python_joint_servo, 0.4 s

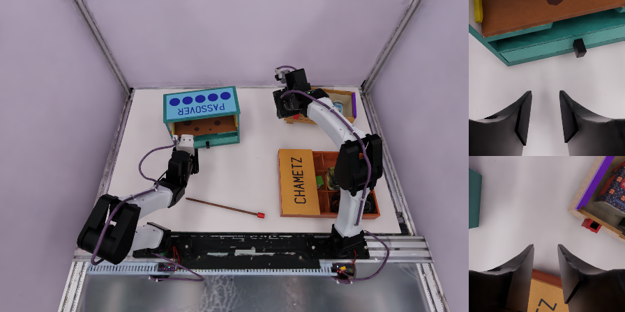R joints 19 114 101 -36 0 0, 484 -133 158, 61 21 -76, 33 -94 0, 34. L joints -21 73 19 27 -18 -6, 326 228 75, 90 -3 -44, -5 -100 -4, 38. Camera -159 29 954, 49 3 -87, 1 -100 -2
right.servo_j([0.332, 1.997, 1.757, -0.625, 0.006, 0.005])
right.gripper.move(0.034)
left.servo_j([-0.375, 1.277, 0.333, 0.476, -0.307, -0.105])
left.gripper.move(0.038)

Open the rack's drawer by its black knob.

right.servo_j([0.436, 1.883, 1.692, -0.612, -0.109, -0.115])
left.servo_j([-0.569, 1.698, 0.418, 0.893, -0.639, -0.238])
